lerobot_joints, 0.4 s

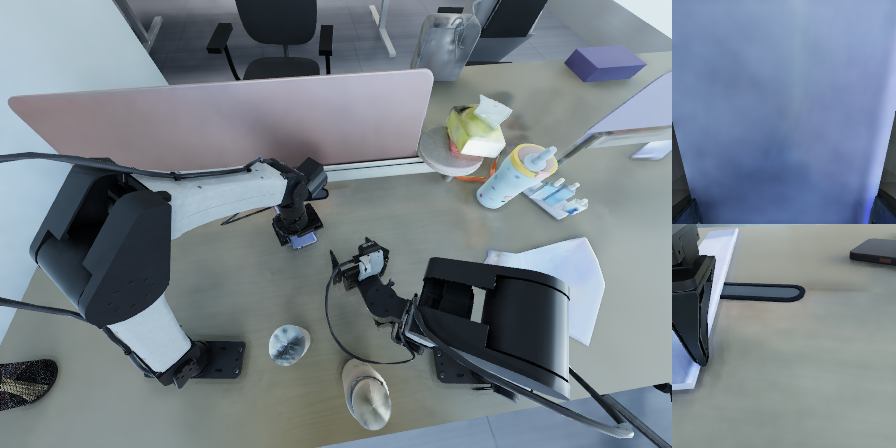R joints 65 122 20 88 40 13, 249 -25 48, 89 40 -20, 40 -92 -7, 98. L joints -34 116 76 -51 1 -62, 297 109 15, -2 -1 -100, 48 -88 0, 68. Camera 62 13 578, 44 0 -90, 2 -100 1
{"right_j1.pos": 65.5, "right_j2.pos": 122.4, "right_j3.pos": 20.0, "right_j4.pos": 87.7, "right_j5.pos": 40.5, "right_j6.pos": 13.5, "right_grip.pos": 100, "left_j1.pos": -33.5, "left_j2.pos": 115.8, "left_j3.pos": 76.2, "left_j4.pos": -51.2, "left_j5.pos": 1.3, "left_j6.pos": -61.9, "left_grip.pos": 69}

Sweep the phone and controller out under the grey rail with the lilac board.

{"right_j1.pos": 65.5, "right_j2.pos": 122.4, "right_j3.pos": 20.0, "right_j4.pos": 87.7, "right_j5.pos": 40.5, "right_j6.pos": 13.5, "right_grip.pos": 100, "left_j1.pos": -34.2, "left_j2.pos": 118.3, "left_j3.pos": 80.8, "left_j4.pos": -52.2, "left_j5.pos": 2.4, "left_j6.pos": -83.1, "left_grip.pos": 66}
